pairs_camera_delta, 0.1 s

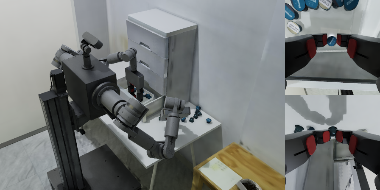R 199 168 1967, -6 24 97, -100 5 -7, 4. L -51 48 2188, 5 79 61, 58 47 -66, 34. Camera 1316, 0 -83 -56

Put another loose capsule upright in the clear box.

R: grip=-4 | L: position x=+0 y=-1 z=-1 grip=+4
